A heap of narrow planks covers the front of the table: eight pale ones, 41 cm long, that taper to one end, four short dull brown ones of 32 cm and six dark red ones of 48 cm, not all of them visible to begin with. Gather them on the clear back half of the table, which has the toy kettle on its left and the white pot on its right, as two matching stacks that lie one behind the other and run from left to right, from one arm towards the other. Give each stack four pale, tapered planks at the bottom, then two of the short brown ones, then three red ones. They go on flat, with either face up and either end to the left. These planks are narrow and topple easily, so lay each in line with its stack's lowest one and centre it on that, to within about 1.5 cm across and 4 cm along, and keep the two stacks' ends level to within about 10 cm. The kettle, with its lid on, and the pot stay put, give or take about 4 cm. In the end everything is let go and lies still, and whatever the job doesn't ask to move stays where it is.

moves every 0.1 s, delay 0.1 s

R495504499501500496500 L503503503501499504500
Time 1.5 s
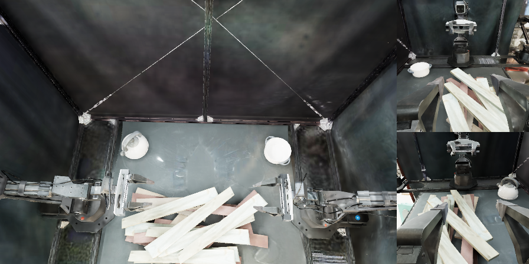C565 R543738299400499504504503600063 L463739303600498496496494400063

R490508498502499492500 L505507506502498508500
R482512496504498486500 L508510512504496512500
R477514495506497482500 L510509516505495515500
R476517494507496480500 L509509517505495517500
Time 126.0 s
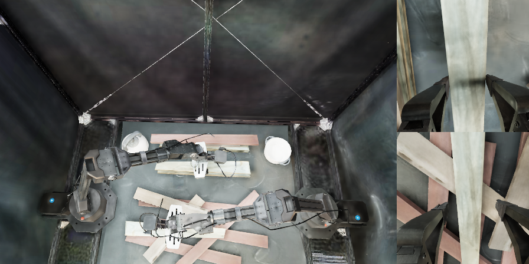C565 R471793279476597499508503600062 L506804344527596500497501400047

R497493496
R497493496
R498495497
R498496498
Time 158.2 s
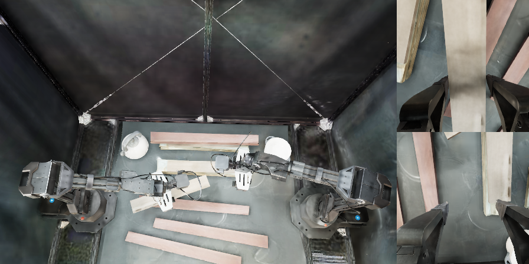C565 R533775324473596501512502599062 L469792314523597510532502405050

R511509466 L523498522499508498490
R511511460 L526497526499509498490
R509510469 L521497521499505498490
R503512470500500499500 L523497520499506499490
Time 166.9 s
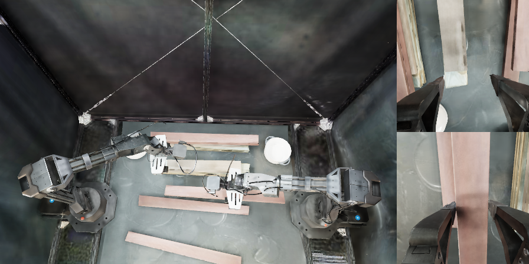C565 R525786315475597501509502600042 L465777339527596499494501400062

R486501528499499501490 L485497474
R480501529499497501490 L489500465
R476501535 L490500457500502501500
R482501527 L493501467500503501500
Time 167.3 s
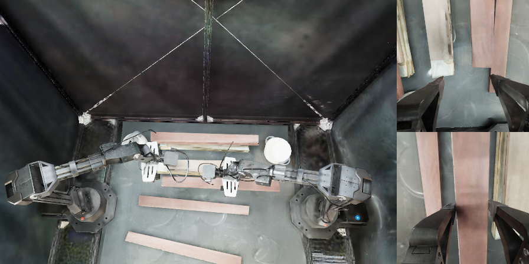C565 R521787323475597500508502600042 L461775331527596499495501400062

R480501526500499500490 L501506469
R476500528 L507511467
R473501532 L511515460
R481500525 L508513471500503501500
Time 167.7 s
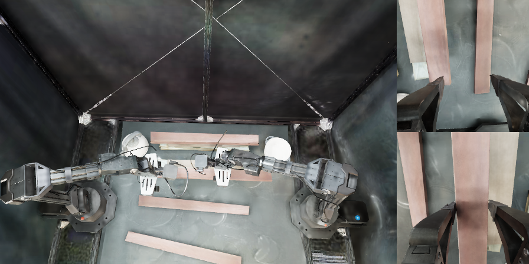C565 R513787334475597500507502600042 L462776318528596499494501400062

R484502521 L514519478500503502500
R484504519 L521525483
R482506520 L527529480
R487504516 L522520483
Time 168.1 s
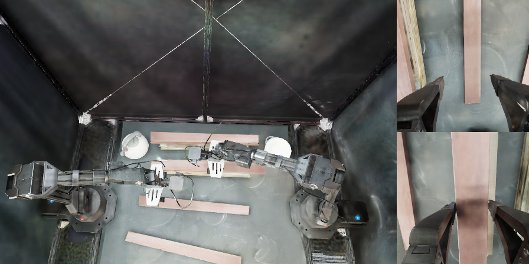C565 R509788340475597499507502600042 L467782312527596498492501400062

R491501509 L525519488
R495499503 L530522492500502500500
R496499501 L534526493
R497498501 L527521493
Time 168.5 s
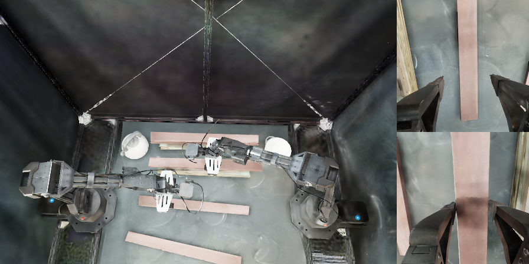C565 R507789343475597499507502600042 L476790309526597498491500400062

R497499501 L523518493
R497499501 L522515494
R498499501 L521514495
L517512496
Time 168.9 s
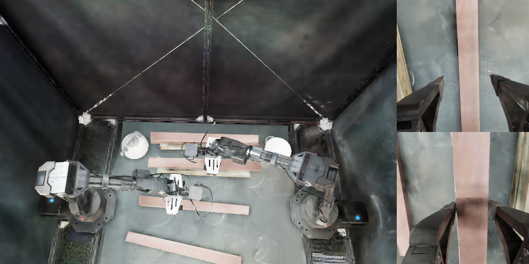C565 R506789343475597499507502600042 L482795308526597498490501400062

L515510495
L513508495
L511507495
L511506495
